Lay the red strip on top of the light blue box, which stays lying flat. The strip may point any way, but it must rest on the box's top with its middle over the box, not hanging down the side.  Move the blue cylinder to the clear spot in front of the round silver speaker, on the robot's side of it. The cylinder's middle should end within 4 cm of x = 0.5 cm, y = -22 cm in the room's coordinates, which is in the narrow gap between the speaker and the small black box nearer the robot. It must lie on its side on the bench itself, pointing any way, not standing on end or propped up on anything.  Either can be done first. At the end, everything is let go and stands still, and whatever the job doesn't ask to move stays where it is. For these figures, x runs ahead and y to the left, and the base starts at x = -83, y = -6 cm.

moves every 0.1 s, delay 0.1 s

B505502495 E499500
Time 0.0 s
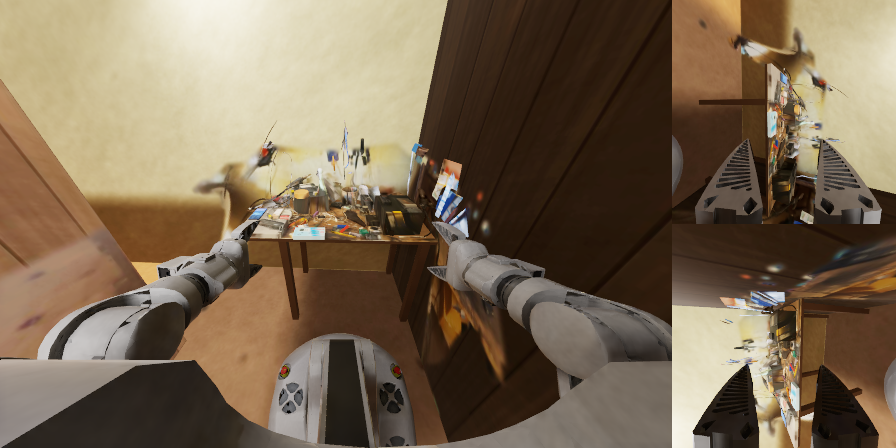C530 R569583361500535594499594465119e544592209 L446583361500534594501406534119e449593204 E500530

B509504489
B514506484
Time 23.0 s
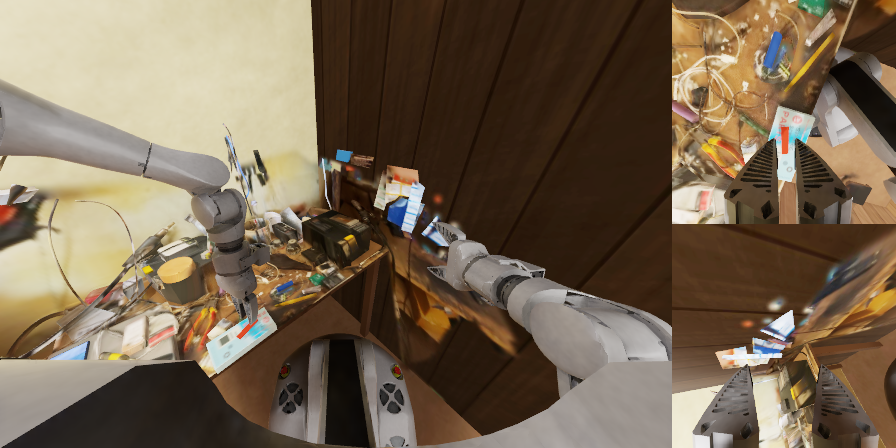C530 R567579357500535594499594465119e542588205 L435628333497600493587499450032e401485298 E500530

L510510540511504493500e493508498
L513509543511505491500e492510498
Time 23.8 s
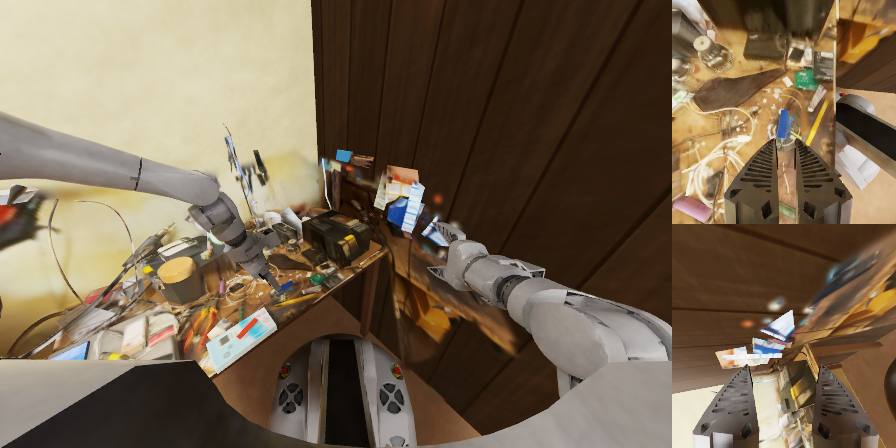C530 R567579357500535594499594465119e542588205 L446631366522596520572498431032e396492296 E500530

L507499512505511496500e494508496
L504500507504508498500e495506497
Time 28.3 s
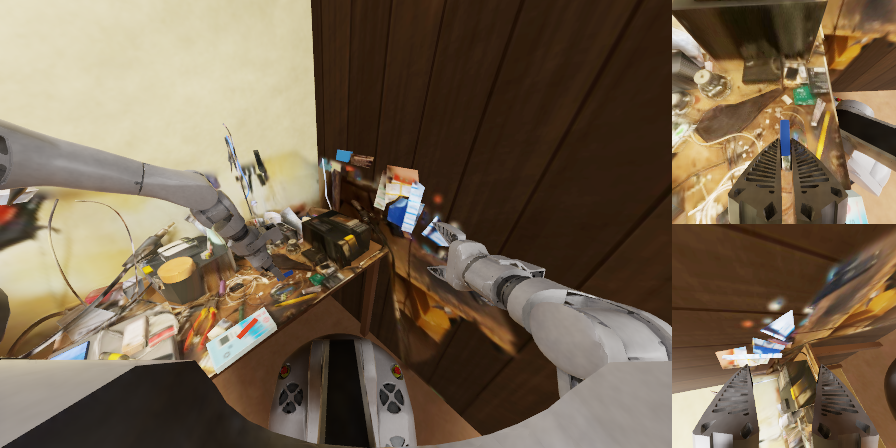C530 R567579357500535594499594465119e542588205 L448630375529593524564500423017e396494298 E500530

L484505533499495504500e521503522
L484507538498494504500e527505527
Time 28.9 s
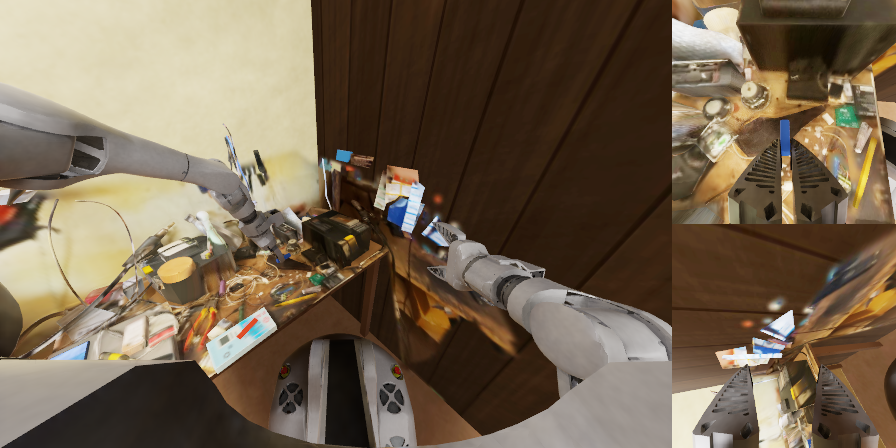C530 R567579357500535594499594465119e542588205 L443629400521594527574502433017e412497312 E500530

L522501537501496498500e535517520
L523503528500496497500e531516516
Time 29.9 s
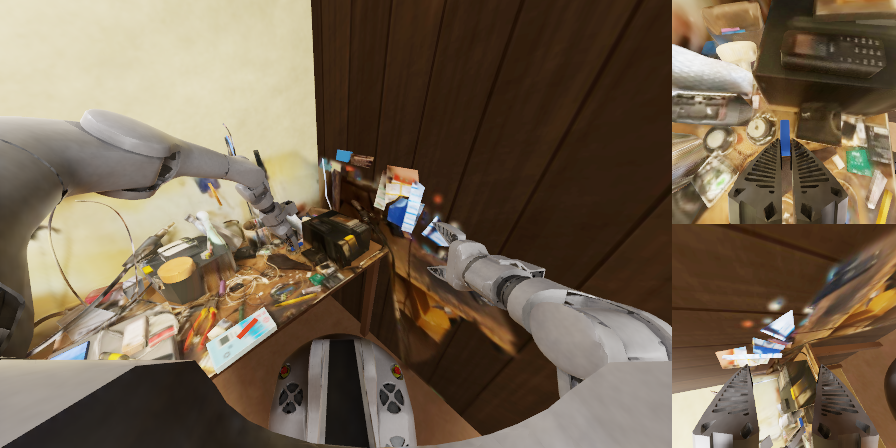C530 R567579357500535594499594465119e542588205 L453629417523593530579500438017e428504321 E500530

L499503499
L499502499
L499502499
L499502499
L499502499
L499502499
L499502499
L499502499
hold
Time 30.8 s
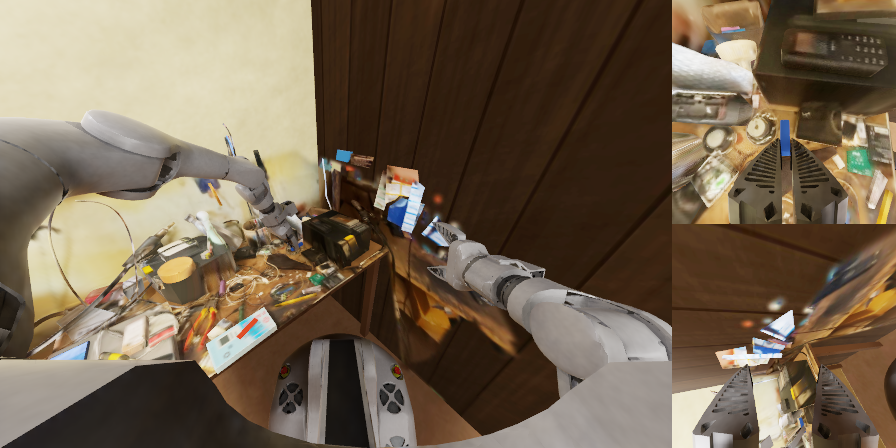C530 R567579357500535594499594465119e542588205 L453629417523593530579500438017e428504321 E500530

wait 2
L499502500
L500504501
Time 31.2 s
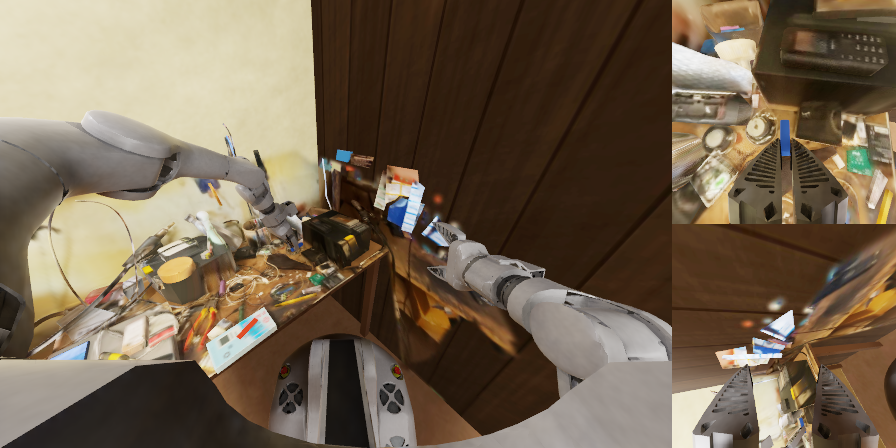C530 R567579357500535594499594465119e542588205 L453629417523593529579500438017e428505321 E500530

L500504502
L501504503
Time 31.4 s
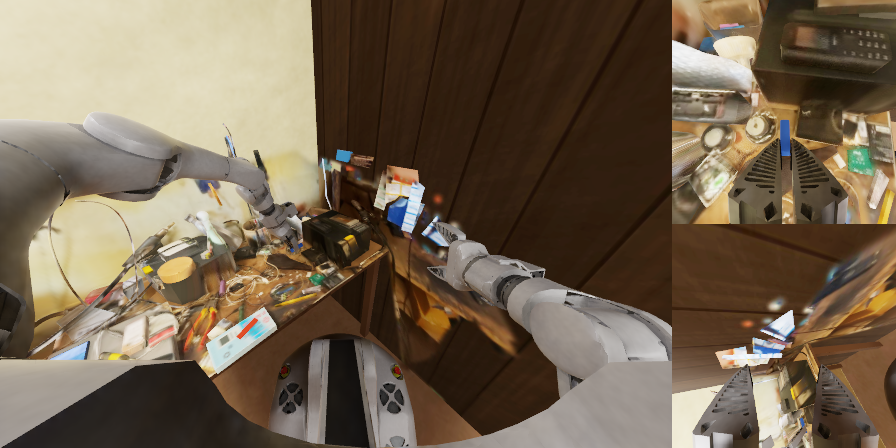C530 R567579357500535594499594465119e542588205 L453630416523593529579500438017e428505321 E500530

L502502502
L502502502
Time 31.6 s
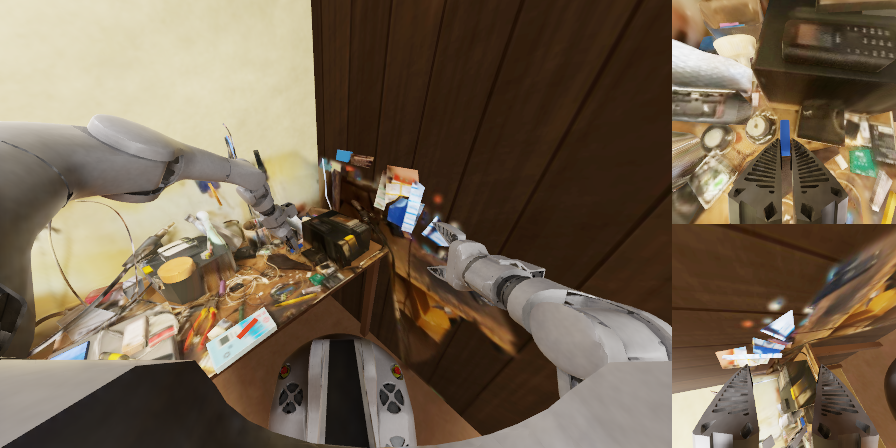C530 R567579357500535594499594465119e542588205 L453631417522593529579500439017e429506321 E500530

L502503502
L502504502
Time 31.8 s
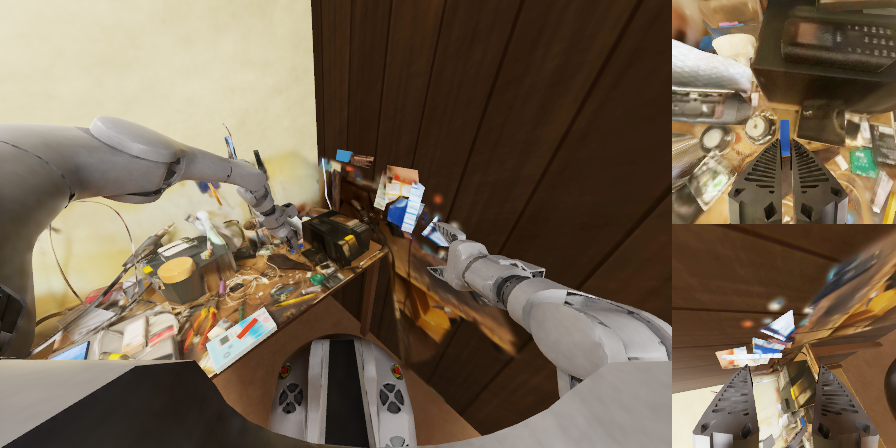C530 R567579357500535594499594465119e542588205 L453632417522593529579500439017e429506322 E500530

L502504502
L502502502
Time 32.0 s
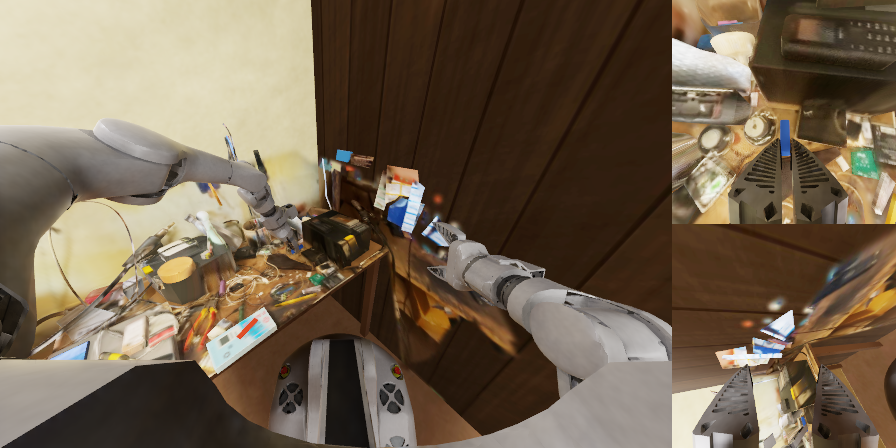C530 R567579357500535594499594465119e542588205 L453632417522593529579500439017e429507322 E500530

L502503502
L502503502
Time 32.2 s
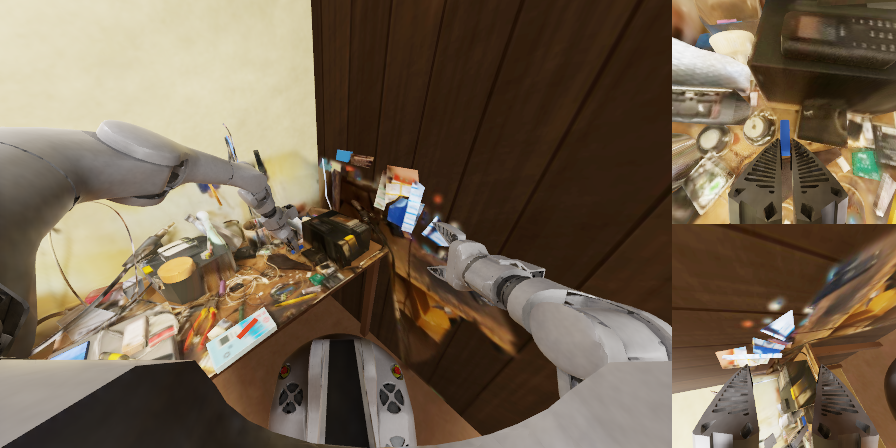C530 R567579357500535594499594465119e542588205 L453633417522593529579500439017e430508322 E500530

L502504501
L501504502
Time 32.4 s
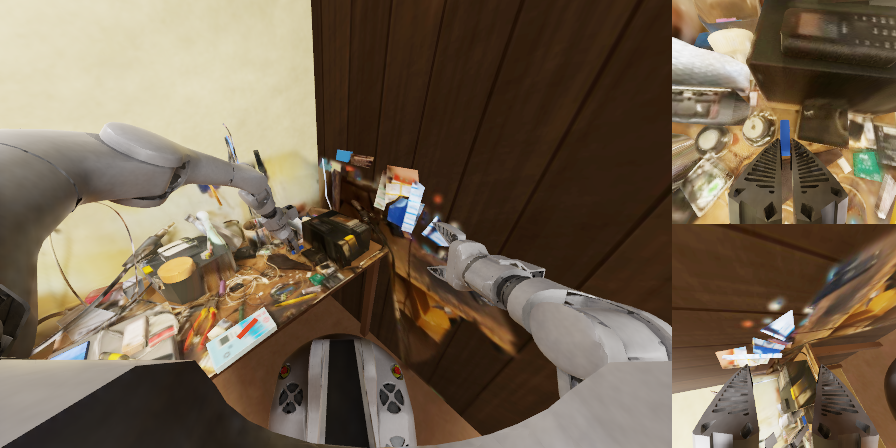C530 R567579357500535594499594465119e542588205 L453634417522593529579500439017e430508322 E500530

L501502502
L502503501
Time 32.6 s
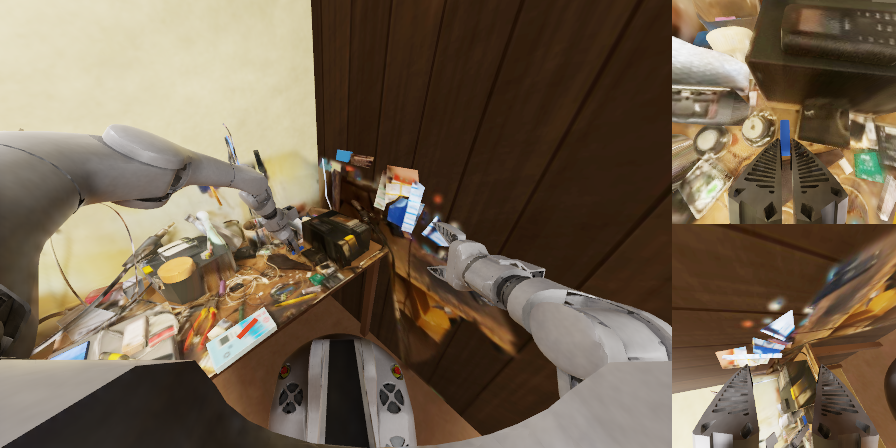C530 R567579357500535594499594465119e542588205 L453635418522593529579500439017e431509322 E500530

L502503501
L501504502
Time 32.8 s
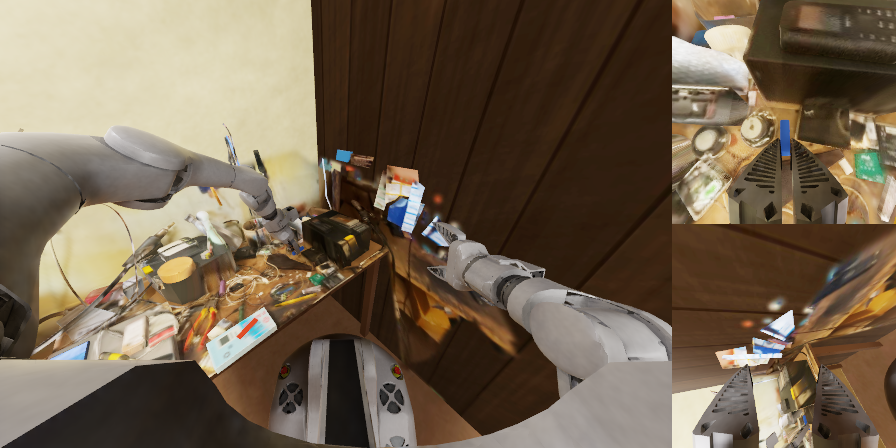C530 R567579357500535594499594465119e542588205 L454635417523593529579500438017e431509323 E500530

L501504503
L501503502
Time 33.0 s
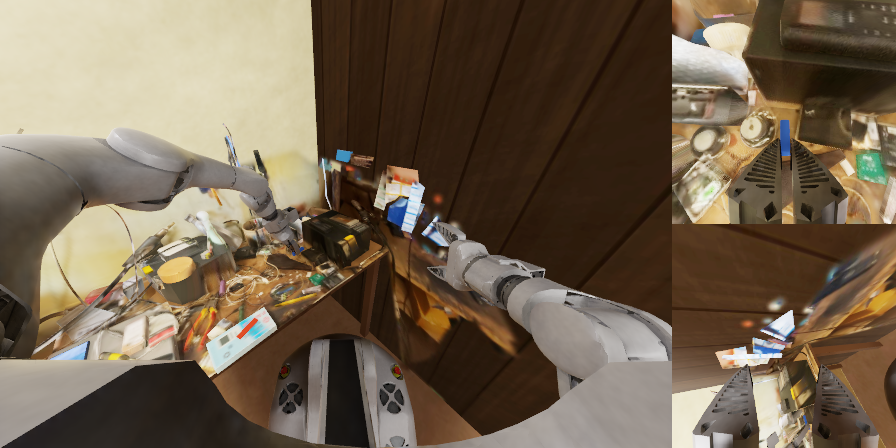C530 R567579357500535594499594465119e542588205 L454636418522593529579500439017e431510323 E500530

L502503501
L501503501
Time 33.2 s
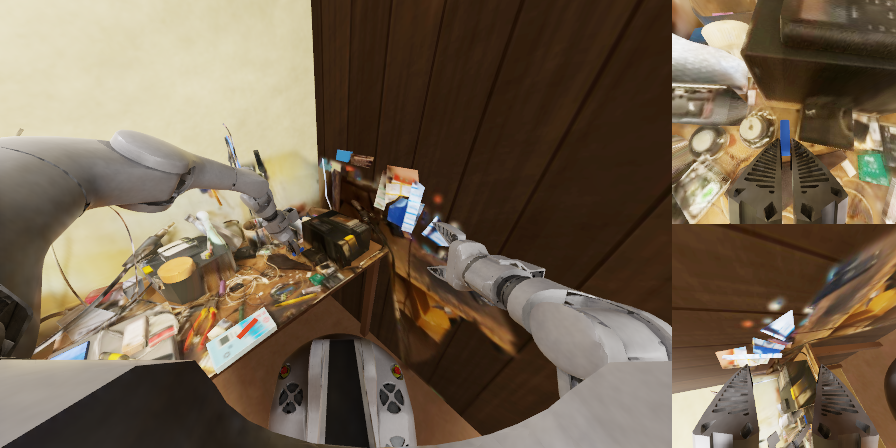C530 R567579357500535594499594465119e542588205 L454637418522593529579500439017e431511323 E500530

L501504502
L501504502
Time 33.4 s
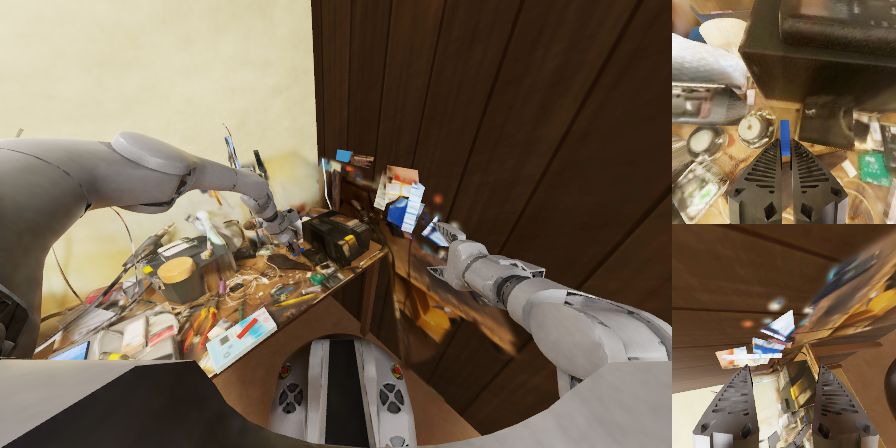C530 R567579357500535594499594465119e542588205 L454638418522593529579500439017e432511323 E500530

L502502501
L501502501
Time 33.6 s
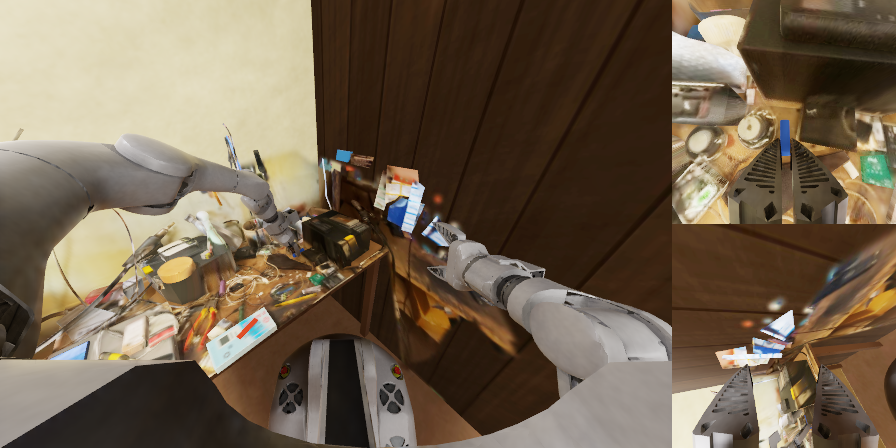C530 R567579357500535594499594465119e542588205 L454639418522593529579500439017e432512323 E500530

L501503502
L501504502
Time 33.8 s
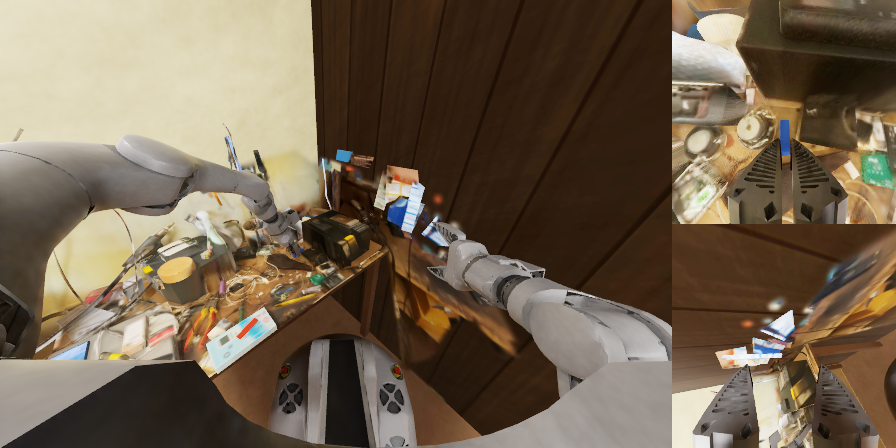C530 R567579357500535594499594465119e542588205 L454639418522593529579500439017e432512323 E500530

L502504501
L501504501
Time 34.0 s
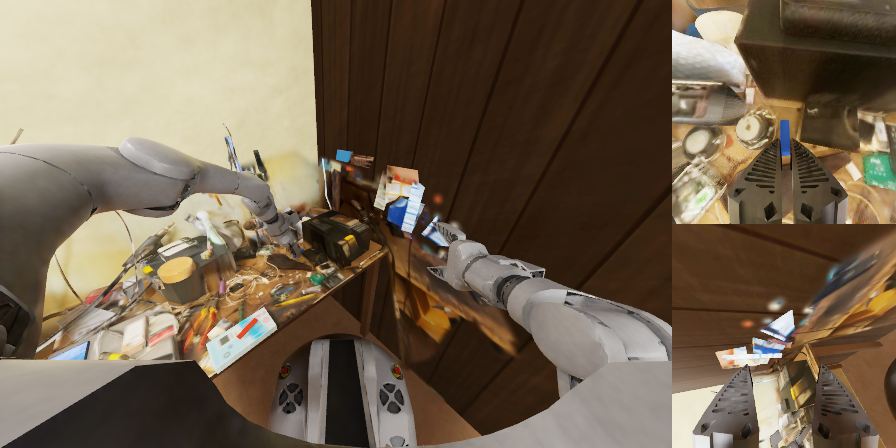C530 R567579357500535594499594465119e542588205 L454640418522593529579500439017e433513323 E500530

L501504501
L501503501
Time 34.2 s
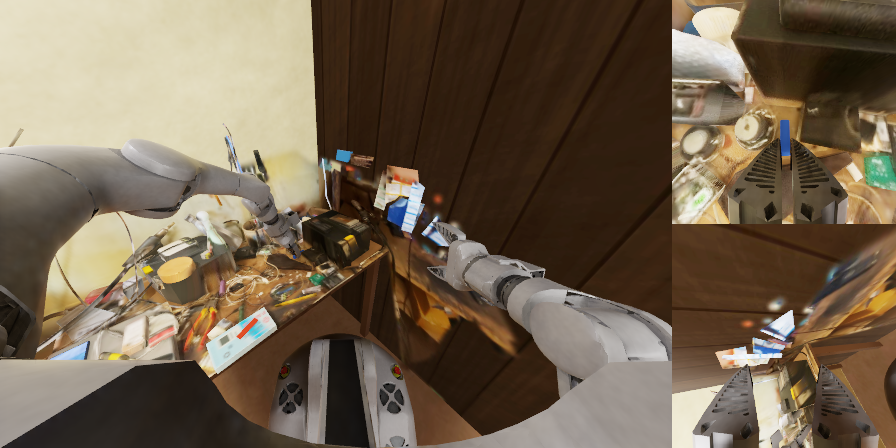C530 R567579357500535594499594465119e542588205 L454641418523593529579500439017e433514323 E500530

L500500500
hold
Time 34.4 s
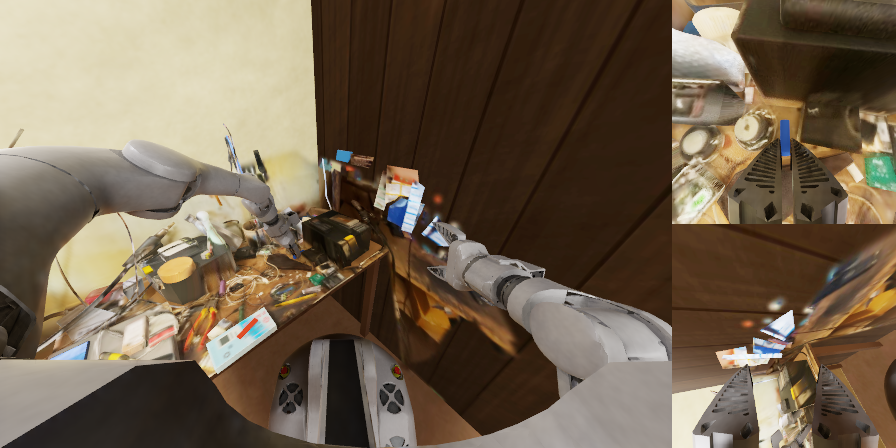C530 R567579357500535594499594465119e542588205 L454641418523593529579500439017e433514323 E500530

L500499500
L500498500
L499498500
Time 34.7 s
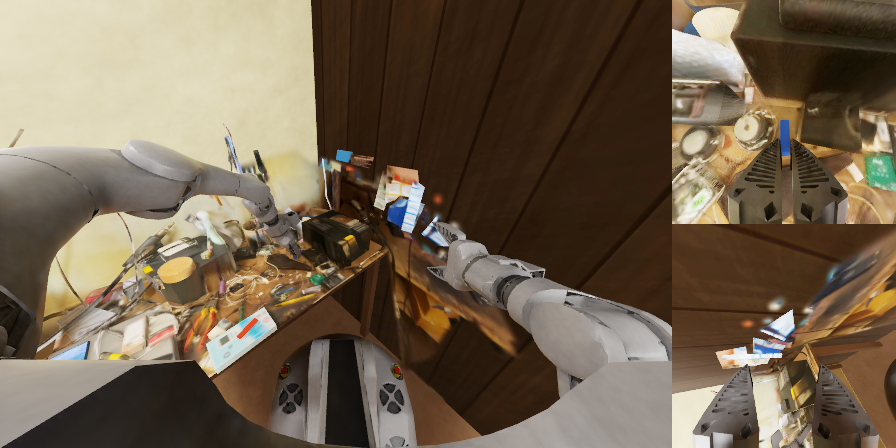C530 R567579357500535594499594465119e542588205 L454641418523593529579500438017e433514323 E500530

L499498501
L498498501
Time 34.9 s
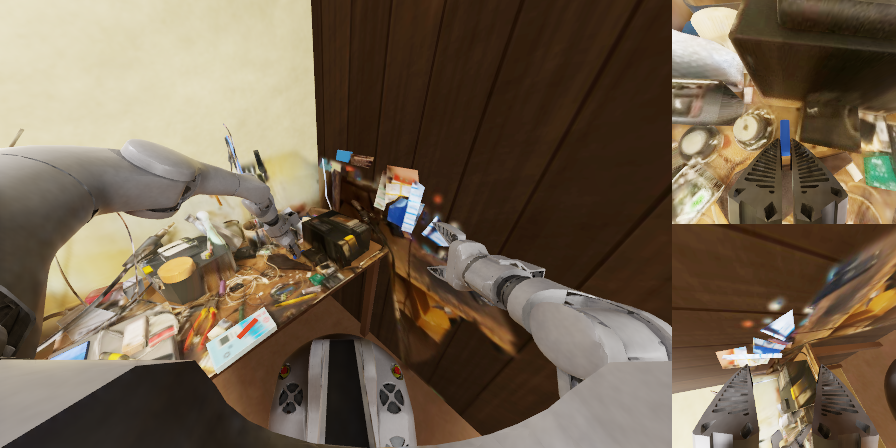C530 R567579357500535594499594465119e542588205 L454641418523593529579500438017e433514323 E500530

L498498501500500500514
L499498501500500500511
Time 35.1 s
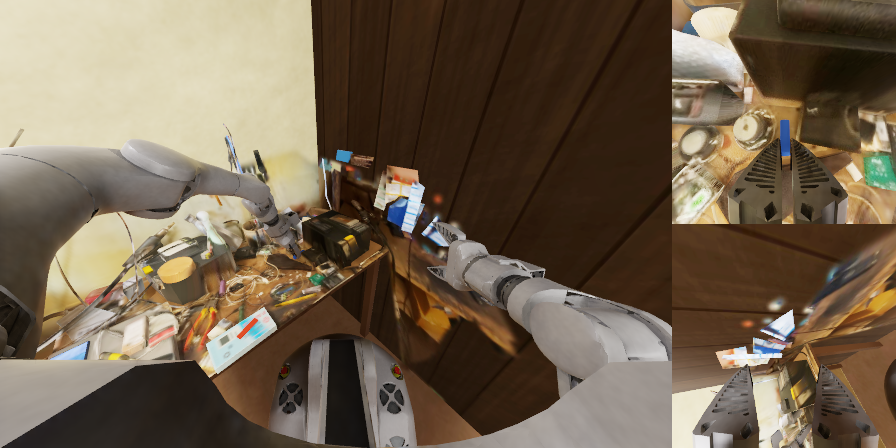C530 R567579357500535594499594465119e542588205 L454641418523593529579500438018e433514323 E500530

L498498502500499500507
L499498501
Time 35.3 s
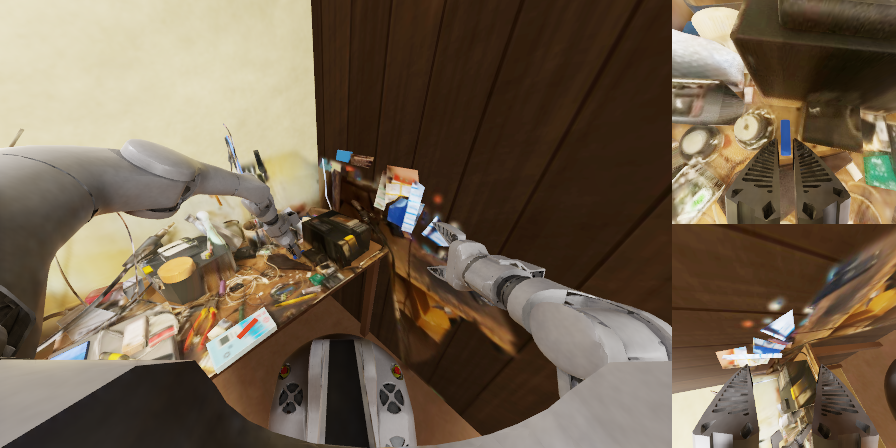C530 R567579357500535594499594465119e542588205 L454641418523593529579500438026e433514323 E500530

hold
L501499501
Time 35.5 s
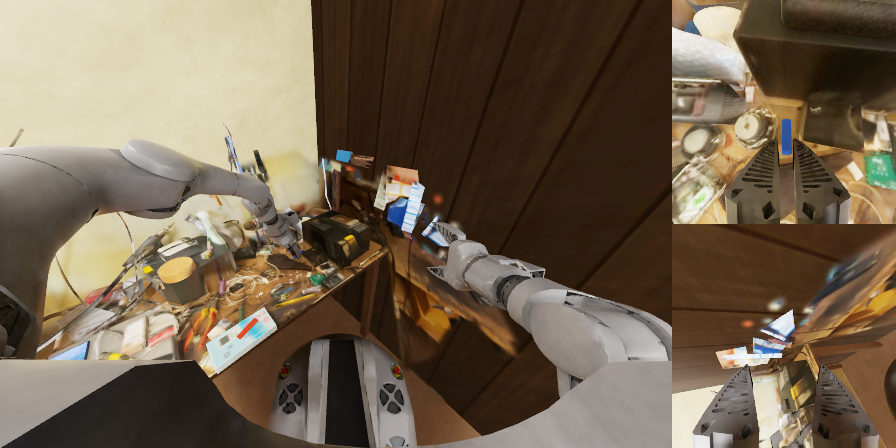C530 R567579357500535594499594465119e542588205 L454641418522593529579500439026e433513323 E500530

L499492500
L497485498
L494476496
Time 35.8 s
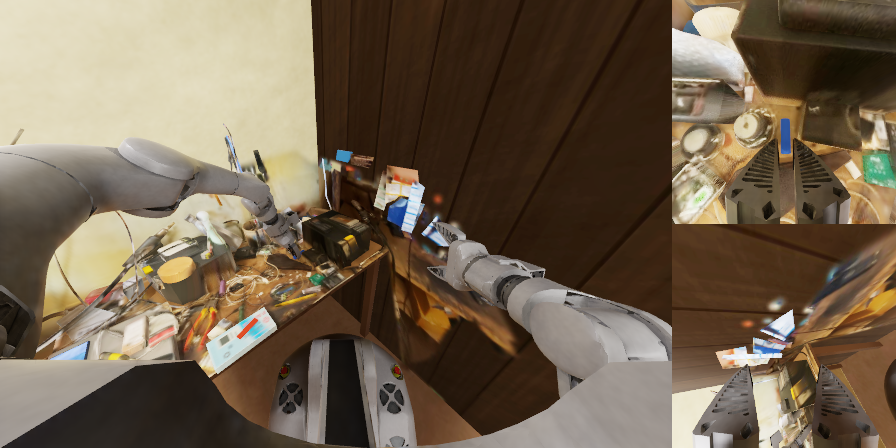C530 R567579357500535594499594465119e542588205 L454640417523593529579500438026e432512323 E500530

L493470494
L491467493
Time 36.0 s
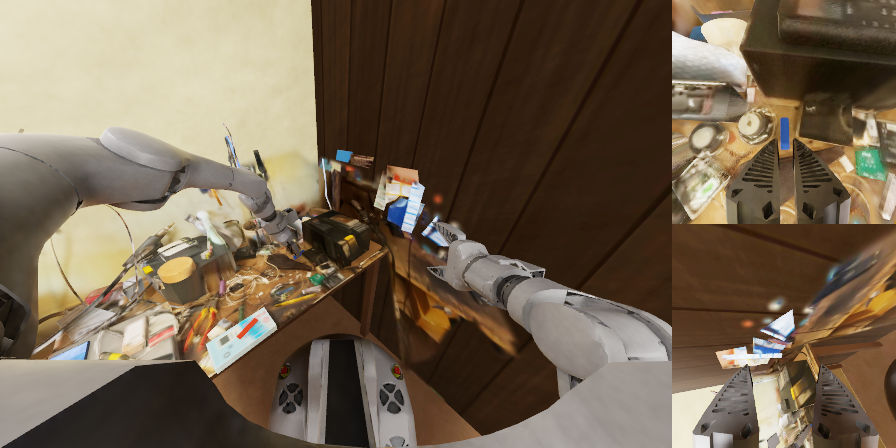C530 R567579357500535594499594465119e542588205 L453635416523593529579500438026e428508322 E500530

L491466493
L492471495
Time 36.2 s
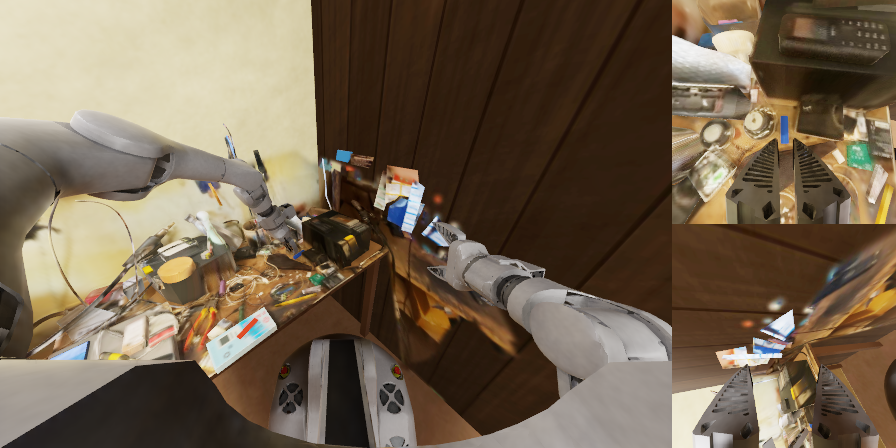C530 R567579357500535594499594465119e542588205 L451629414523593529579500438026e425503320 E500530

L493476496
L496486498
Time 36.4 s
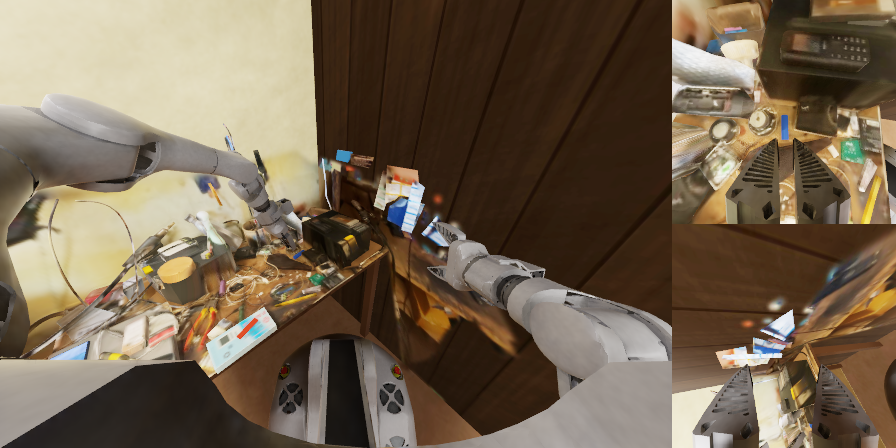C530 R567579357500535594499594465119e542588205 L450624413523593529579500438026e422500318 E500530

L498494500
hold
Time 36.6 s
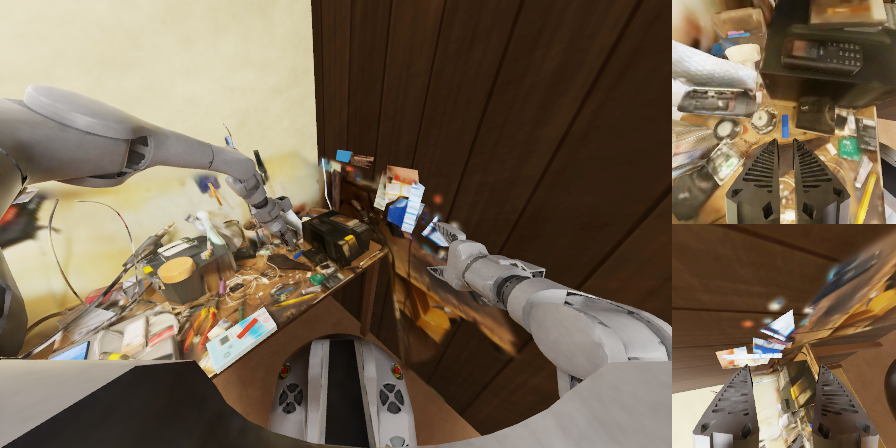C530 R567579357500535594499594465119e542588205 L449622412523593529579500438026e421498317 E500530

hold
hold
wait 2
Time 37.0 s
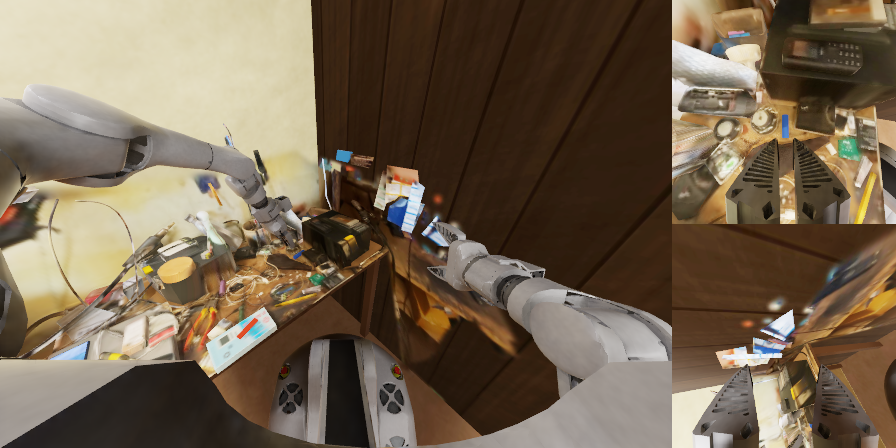C530 R567579357500535594499594465119e542588205 L449622412523593529579500439026e421498317 E500530

hold
hold
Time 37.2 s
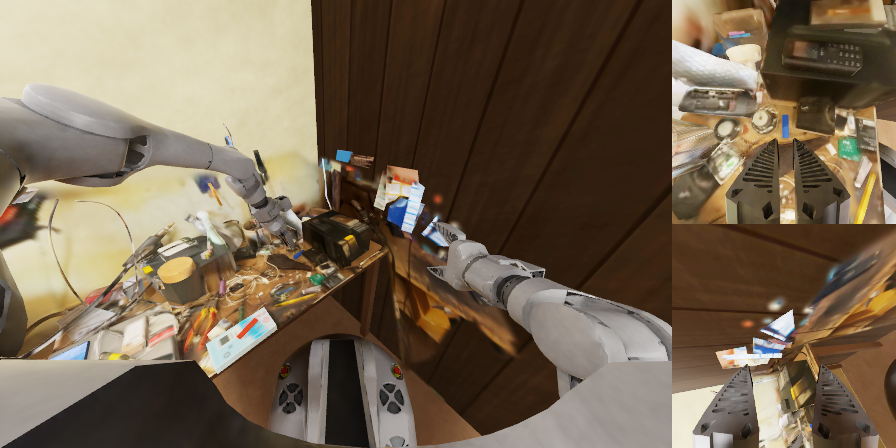C530 R567579357500535594499594465119e542588205 L449622412523593529579500439026e421498317 E500530

hold
hold
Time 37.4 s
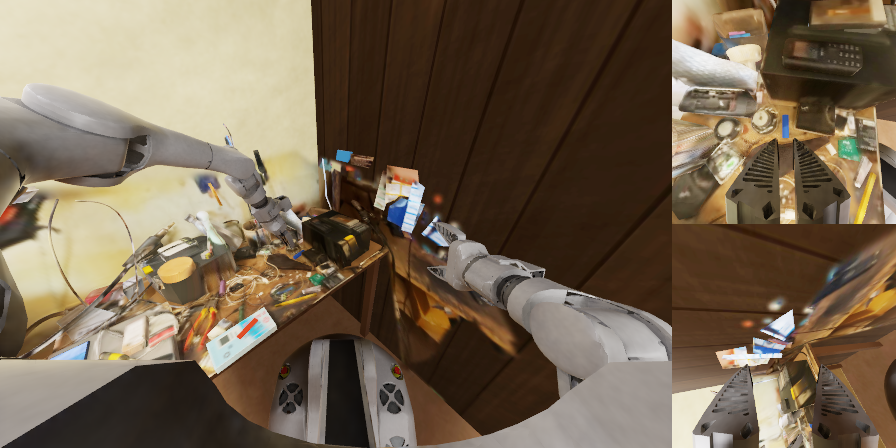C530 R567579357500535594499594465119e542588205 L449622412523593529579500439026e421498317 E500530

hold
hold
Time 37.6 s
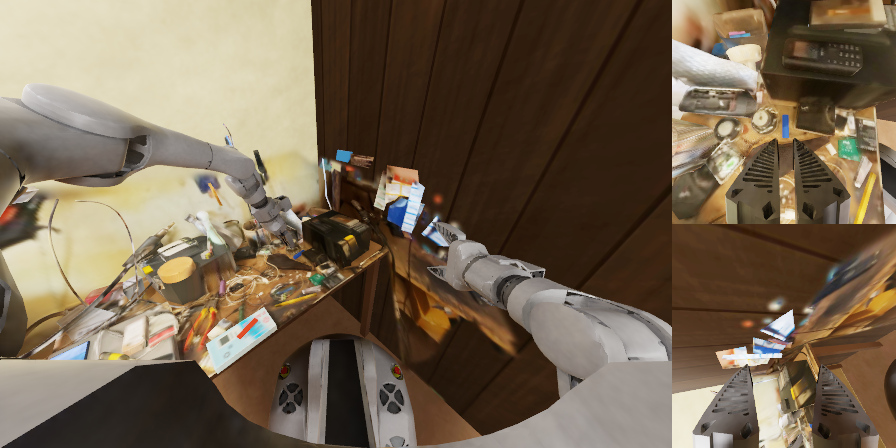C530 R567579357500535594499594465119e542588205 L449622412523593529579500439026e421498317 E500530

hold
hold
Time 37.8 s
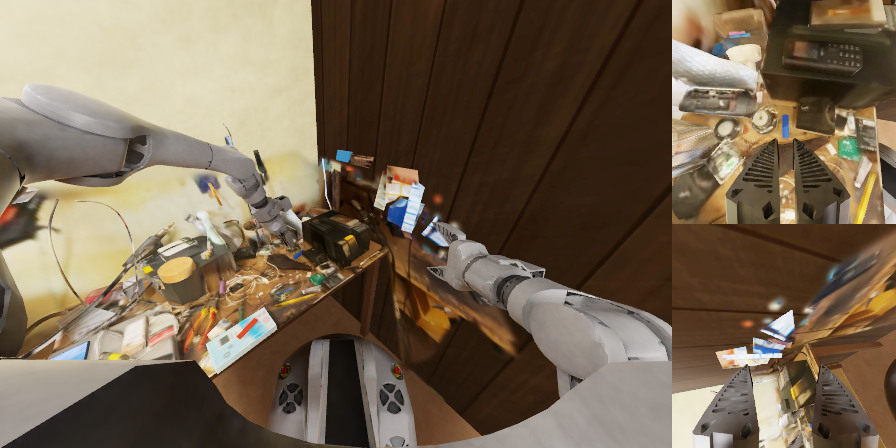C530 R567579357500535594499594465119e542588205 L449622412523593529579500439026e421498317 E500530

done
